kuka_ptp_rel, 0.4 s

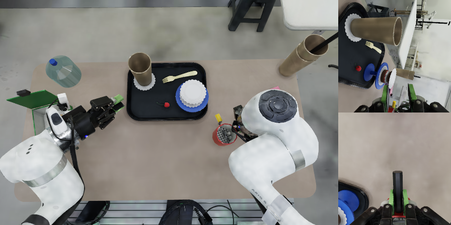R joints 12 -14 9 -135 -7 122 94, 444 -265 150, 6 -13 -99, -93 -38 0, 17. L joints -13 -17 -8 -146 -123 147 38, 518 149 224, 63 -71 -32, 32 -14 94, 36. Camera 314 -17 875, 25 1 -97, -1 -100 -1

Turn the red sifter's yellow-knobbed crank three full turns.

R: PTP_REL {A1 3.02, A2 9.57, A3 -0.14, A4 13.76, A5 -0.36, A6 -1.02, A7 -25.01}
R: GRIP(0.0)
L: PTP_REL {A1 -1.19, A2 10.64, A3 -0.88, A4 7.41, A5 -3.41, A6 -14.83, A7 11.63}
L: GRIP(36.1)
